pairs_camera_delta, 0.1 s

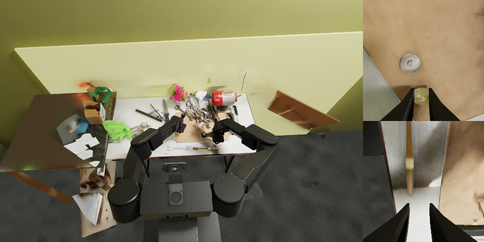R 234 136 1340, 2 57 82, -3 -82 57, 25. L -15 74 1453, 10 45 89, 90 33 -27, 17. Camera 1263, -2 -57 -82

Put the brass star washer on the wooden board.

R: position x=+0 y=+0 z=+0 grip=+1 | L: position x=+4 y=-3 z=+1 rotation rx=+1.0 ry=+0.1 rz=+0.6 grip=-5
